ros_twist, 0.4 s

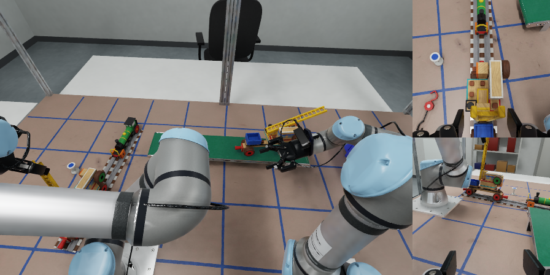R 404 -147 221, -21 93 -31, 97 25 8, 72. L 223 585 343, 40 -6 -92, -15 -99 0, 51. Camera -110 57 897, 67 3 -74, 6 -100 1

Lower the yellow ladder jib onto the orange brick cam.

right_twist: {linear: {x: 0.000, y: 0.000, z: 0.000}, angular: {x: 0.00, y: 0.00, z: 0.00}}
right_gripper: {position: 0.072}
left_twist: {linear: {x: 0.003, y: 0.000, z: -0.008}, angular: {x: 0.00, y: 0.00, z: 0.00}}
left_gripper: {position: 0.052}
